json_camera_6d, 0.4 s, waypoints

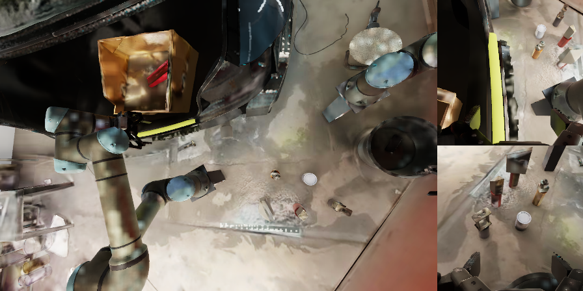R 829 151 740, -33 25 91, -43 -90 10, 87. L -286 -54 771, 64 7 77, 7 99 -15, 87. Camera 1444, -27 -9 -96
{"right": {"position": [0.829, 0.151, 0.740], "rotation": [-0.843, 0.356, -0.403, -0.427, -0.899, 0.097], "gripper": 0.087}, "left": {"position": [-0.286, -0.054, 0.771], "rotation": [0.769, -0.149, -0.622, 0.068, 0.986, -0.152], "gripper": 0.087}}

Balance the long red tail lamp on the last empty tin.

{"right": {"position": [0.829, 0.151, 0.740], "rotation": [-0.843, 0.356, -0.403, -0.426, -0.899, 0.097], "gripper": 0.088}, "left": {"position": [-0.309, -0.214, 0.821], "rotation": [0.749, -0.264, -0.608, 0.199, 0.964, -0.174], "gripper": 0.088}}
